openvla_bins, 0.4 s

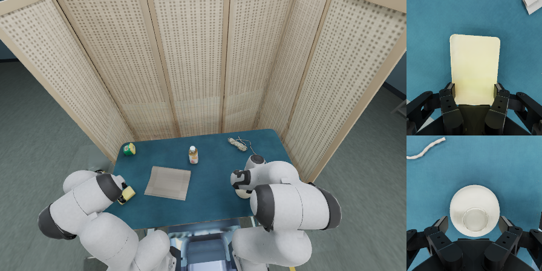R 288 336 1073, 2 65 76, 8 75 -65, 85. L -560 427 1092, 3 64 77, 74 50 -44, 57. Camera 1123, -3 -64 -77

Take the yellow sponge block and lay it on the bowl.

105 112 108 125 103 149 254 145 101 98 127 136 137 50
